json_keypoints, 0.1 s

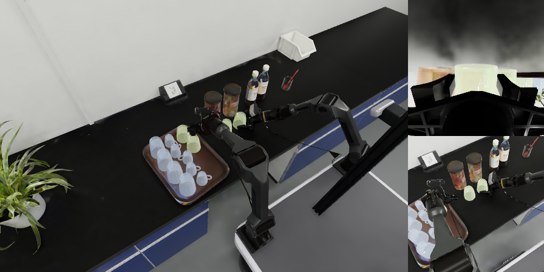R 514 -22 27, 59 68 -44, -76 65 -2, 71. L 489 242 139, 51 -14 -85, 39 92 9, 76. Camera -121 618 1002, 53 -33 -78, -53 -85 0
{"right": {"points": [442.8, -103.2, 79.6, 548.4, -51.6, 27.8, 479.2, 7.7, 26.1]}, "left": {"points": [427.6, 258.6, 240.8, 507.2, 286.3, 142.9, 470.0, 198.5, 134.6]}}

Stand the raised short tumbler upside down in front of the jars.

{"right": {"points": [439.1, -108.1, 94.2, 550.9, -59.3, 46.3, 470.4, 8.3, 42.8]}, "left": {"points": [441.7, 291.1, 221.3, 513.7, 324.7, 119.6, 491.1, 232.8, 117.3]}}
